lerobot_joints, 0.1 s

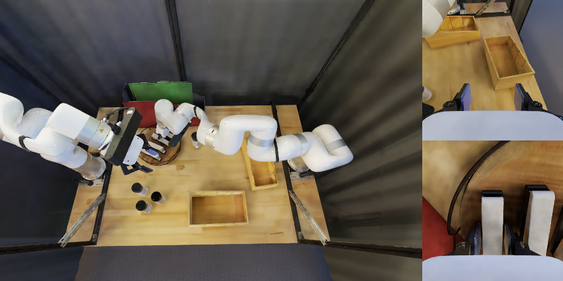R joints 16 74 -62 120 63 63 174, 177 176 45, 10 19 -98, -87 50 0, 31. L joints -17 -49 3 24 -3 27 0, -96 140 356, -21 -67 -71, -97 21 9, 59. Camera -328 -60 1002, 43 -1 -90, -4 -100 0
{"right_j1.pos": 16.2, "right_j2.pos": 73.9, "right_j3.pos": -61.5, "right_j4.pos": 119.9, "right_j5.pos": 63.4, "right_j6.pos": 63.2, "right_j7.pos": 173.9, "right_grip.pos": 34, "left_j1.pos": -17.1, "left_j2.pos": -48.9, "left_j3.pos": 3.0, "left_j4.pos": 24.3, "left_j5.pos": -3.1, "left_j6.pos": 26.7, "left_j7.pos": -0.2, "left_grip.pos": 67}

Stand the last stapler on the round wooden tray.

{"right_j1.pos": 16.2, "right_j2.pos": 72.3, "right_j3.pos": -62.7, "right_j4.pos": 120.4, "right_j5.pos": 62.6, "right_j6.pos": 65.3, "right_j7.pos": 174.3, "right_grip.pos": 34, "left_j1.pos": -17.1, "left_j2.pos": -48.9, "left_j3.pos": 3.0, "left_j4.pos": 24.3, "left_j5.pos": -3.1, "left_j6.pos": 26.7, "left_j7.pos": -0.2, "left_grip.pos": 67}
